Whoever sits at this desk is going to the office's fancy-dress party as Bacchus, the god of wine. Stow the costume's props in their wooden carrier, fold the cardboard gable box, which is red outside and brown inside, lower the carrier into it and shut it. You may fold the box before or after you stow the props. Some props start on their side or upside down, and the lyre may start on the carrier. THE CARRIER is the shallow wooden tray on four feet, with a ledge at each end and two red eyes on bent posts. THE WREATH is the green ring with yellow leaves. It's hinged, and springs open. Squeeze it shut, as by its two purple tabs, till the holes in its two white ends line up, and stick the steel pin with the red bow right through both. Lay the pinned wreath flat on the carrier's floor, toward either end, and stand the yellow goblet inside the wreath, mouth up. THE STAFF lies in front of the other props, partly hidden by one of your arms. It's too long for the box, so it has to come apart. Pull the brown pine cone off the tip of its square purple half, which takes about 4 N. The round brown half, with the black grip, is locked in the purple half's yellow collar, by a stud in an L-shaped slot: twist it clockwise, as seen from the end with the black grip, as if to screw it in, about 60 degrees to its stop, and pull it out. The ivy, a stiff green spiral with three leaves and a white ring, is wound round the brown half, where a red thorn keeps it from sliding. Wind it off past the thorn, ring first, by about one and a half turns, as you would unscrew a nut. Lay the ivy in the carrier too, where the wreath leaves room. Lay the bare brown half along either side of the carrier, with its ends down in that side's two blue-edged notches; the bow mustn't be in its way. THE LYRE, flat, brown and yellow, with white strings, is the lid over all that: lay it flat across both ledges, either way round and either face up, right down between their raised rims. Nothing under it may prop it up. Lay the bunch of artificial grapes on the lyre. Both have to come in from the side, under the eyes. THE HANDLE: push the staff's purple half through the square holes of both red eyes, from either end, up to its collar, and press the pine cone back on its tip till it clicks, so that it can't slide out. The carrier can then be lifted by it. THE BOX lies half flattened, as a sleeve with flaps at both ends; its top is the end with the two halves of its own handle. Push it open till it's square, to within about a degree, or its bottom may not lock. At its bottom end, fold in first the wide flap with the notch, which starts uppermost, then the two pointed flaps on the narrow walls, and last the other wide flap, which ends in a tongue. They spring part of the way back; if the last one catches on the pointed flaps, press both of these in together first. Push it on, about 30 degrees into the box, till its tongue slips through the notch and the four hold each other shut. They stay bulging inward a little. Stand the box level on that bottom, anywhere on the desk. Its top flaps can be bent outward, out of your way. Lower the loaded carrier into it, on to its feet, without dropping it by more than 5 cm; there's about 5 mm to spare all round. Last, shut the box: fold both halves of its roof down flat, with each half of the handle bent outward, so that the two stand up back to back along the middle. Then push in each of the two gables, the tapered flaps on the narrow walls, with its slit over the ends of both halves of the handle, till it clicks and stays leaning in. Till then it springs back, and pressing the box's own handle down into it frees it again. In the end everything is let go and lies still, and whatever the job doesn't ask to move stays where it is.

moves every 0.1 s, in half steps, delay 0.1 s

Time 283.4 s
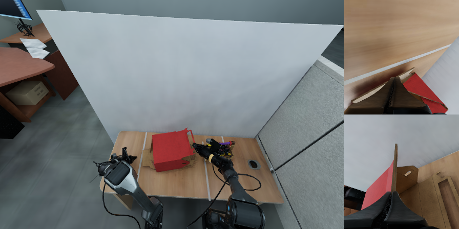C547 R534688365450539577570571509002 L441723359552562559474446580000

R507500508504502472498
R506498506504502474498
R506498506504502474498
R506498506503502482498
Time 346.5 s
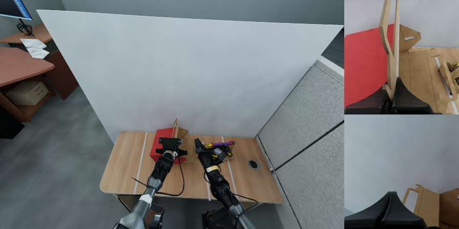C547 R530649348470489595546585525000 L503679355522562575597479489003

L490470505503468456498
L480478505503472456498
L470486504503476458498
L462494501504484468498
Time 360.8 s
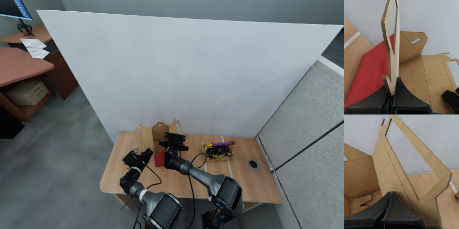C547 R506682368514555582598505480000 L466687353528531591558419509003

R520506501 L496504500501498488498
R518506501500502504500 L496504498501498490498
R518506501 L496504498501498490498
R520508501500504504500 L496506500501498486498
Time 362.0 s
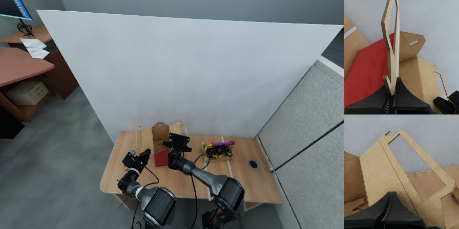C547 R510685369515555582597508476000 L466688353531526591549413508003

L496504500
L496504500
hold
hold
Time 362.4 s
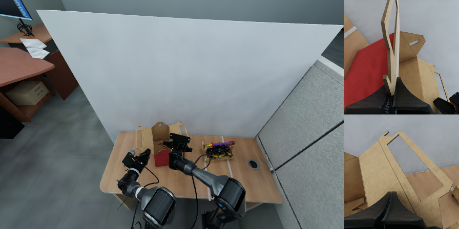C547 R511685369515555582597508477000 L466688353531526591548413508003

hold
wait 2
R493472492 L498502500500500500540
R487444487500498500500 L498502500500500500540
R487444487 L498498502502500498537
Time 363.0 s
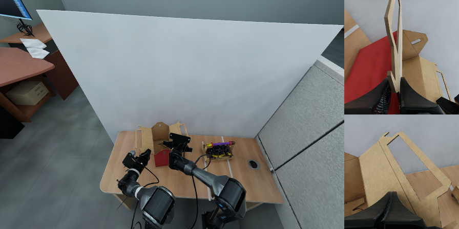C547 R510682368515556582597509477000 L466692353531530590548413512033

R504464464496490496500 L498478506508500497517
R520488441490482495500 L498476506508500497505
R531502422485476493500 L498478506508500497500
R520506443490480495500 L498480504506500498500
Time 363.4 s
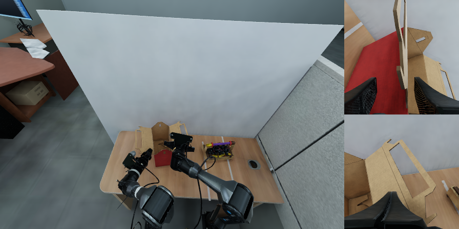C547 R514677361510558581598506483000 L466691353531529590548413511049

R518510443490478495500 L500484498503502510500
R518510437490474495500 L503486492499502520500
R523512422485470493500 L505490486498504528500
R514510445490478495500 L503500488495502522500
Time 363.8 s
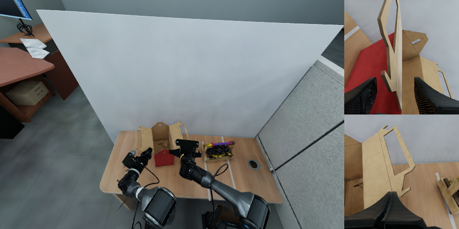C547 R519678350503563578600503494000 L466688352531529591554416509049

R512520445488476495500 L499506486494502528500
R516530439488472495500 L497506484492502535500
R516532439486470495500 L497504482492502537500
R514544443486468495500 L499504482491502539500
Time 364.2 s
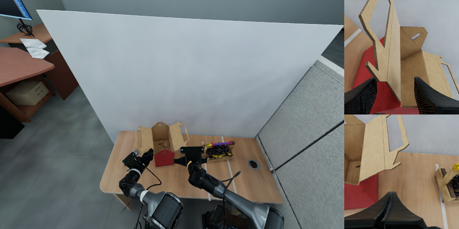C547 R522682341494568573600501507000 L467688350528535589565425509049

R512556447483466493500 L499504480491502543500
R509552457486470495500 L495504482492500537500
R506560464486468495500 L497504482492502537500
R502566466486468495500 L497504482493502539500
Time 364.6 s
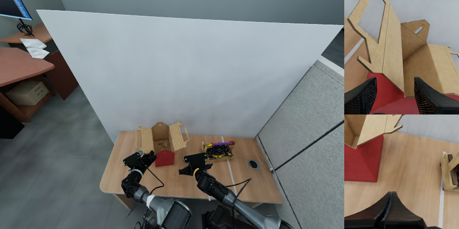C547 R526691333486575565597499522000 L467688347523542588578438509049

R500564470488468497500 L497502484492502537500
R500568472488468497500 L497502482493500539500
R500570474488468497500 L495500482493500541500
R499564478490470499500 L495500482492500537500
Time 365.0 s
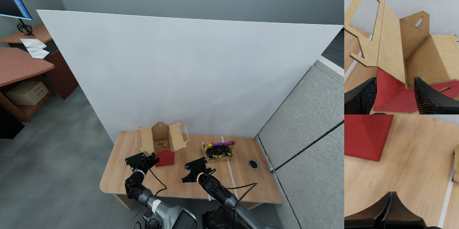C547 R528704328479581555592498538000 L469688344516549586589455508049

R495536486494480500500 L493498480493500541500
R492512497498490502500 L493498478491500547500
R490500503 L507490480493506549500
R492498505 L515480483495510548500
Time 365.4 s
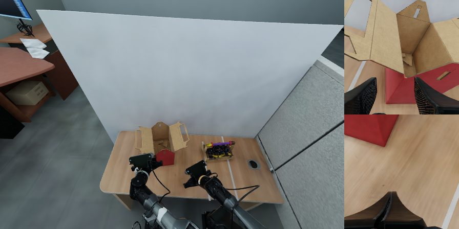C547 R528708325475582551589499546000 L471688341510555583597476505049

R494498504 L536466494498518534500
R494500504 L548456503499524522500
R494498504 L551454509501524514500
R496498502 L555452510503526512500
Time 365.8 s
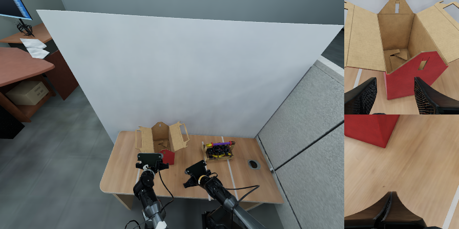C547 R527708326474582551589500546000 L480682340515558580599490489049

L557450512503526510500
L553454514503524508500
L555452516505524508500
L559452518505528508500
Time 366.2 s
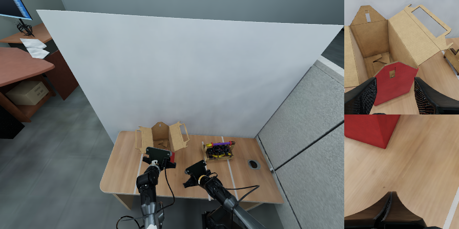C547 R527708326474582551589500546000 L491675340527560576596493472049

L557452518505526508500
L561452518505528508500
L567456516502530506500
L563460516500528506500
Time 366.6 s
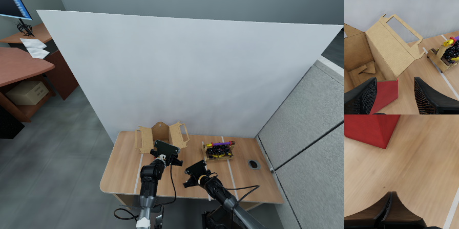C547 R527708326474582552589500546000 L502668342538561570589496455049

L569468519500530506500
L576474523502532506500
L570478521502528506500
L572490527505528508500
